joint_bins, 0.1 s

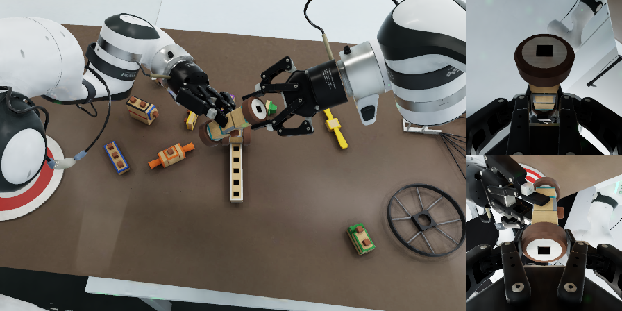R joints 53 -13 -25 -127 68 118 50, 389 17 319, -18 89 -42, -86 -35 -37, 52. L joints -14 23 -4 -103 -72 60 -89, 396 62 278, -72 -69 11, 50 -61 -61, 32. Camera -7 8 859, 49 6 -87, 10 -99 -1

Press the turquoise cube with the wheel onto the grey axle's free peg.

128 128 128 128 128 128 128 35 128 128 128 128 128 128 128 1
